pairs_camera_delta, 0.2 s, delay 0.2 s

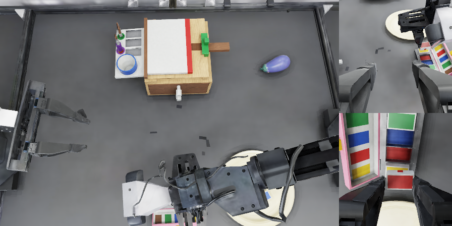R 48 179 597, 7 31 95, -11 -94 32, 29. L -154 35 477, 95 16 27, -8 95 -29, 40. Camera 679, -1 -30 -95

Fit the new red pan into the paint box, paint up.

R: position x=-12 y=+7 z=+5 rotation rx=+0.9 ry=-0.1 rz=+2.9 grip=-5 | L: position x=+0 y=+0 z=+0 rotation rx=+0.0 ry=+0.1 rz=+0.0 grip=+1
